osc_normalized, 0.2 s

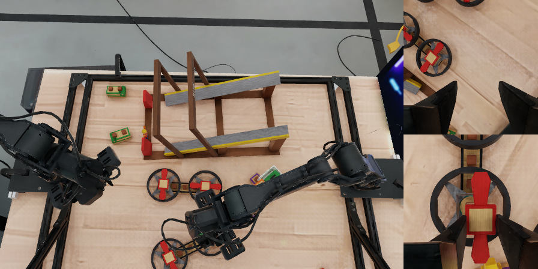R -167 -10 75, -12 21 -97, 88 47 0, 30. L -84 279 194, -14 -31 -94, -61 78 -17, 45. Camera -289 24 1029, 40 0 -92, 2 -100 1

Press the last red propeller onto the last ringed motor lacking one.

[-0.036, 0.000, -0.014, -0.003, 0.007, 0.023, 0.68, 0.000, 0.000, 0.000, 0.000, 0.000, 0.000, -0.14]
